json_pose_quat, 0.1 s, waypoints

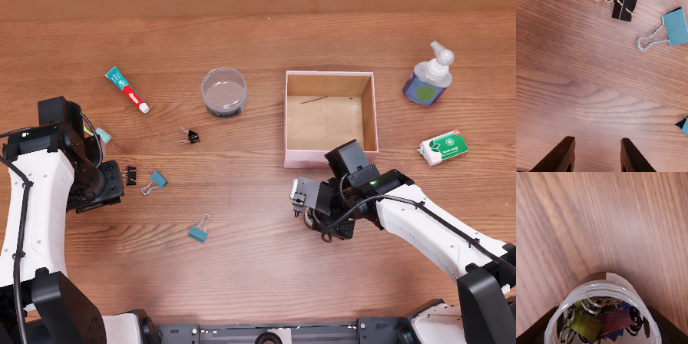R 232 -91 47, 7 34 -94, 96 -26 -2, 49. L 252 310 132, -2 -1 -100, 26 -96 0, 29. Camera 25 32 908, 33 0 -94, -3 -100 -1
{"right": {"position": [0.232, -0.091, 0.047], "rotation": [0.116, -0.783, -0.596, -0.135], "gripper": 0.049}, "left": {"position": [0.252, 0.310, 0.132], "rotation": [0.003, 0.991, 0.133, -0.008], "gripper": 0.029}}

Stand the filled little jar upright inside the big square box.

{"right": {"position": [0.240, -0.086, 0.067], "rotation": [0.114, -0.782, -0.595, -0.143], "gripper": 0.043}, "left": {"position": [0.251, 0.310, 0.133], "rotation": [0.004, 0.991, 0.135, -0.007], "gripper": 0.028}}
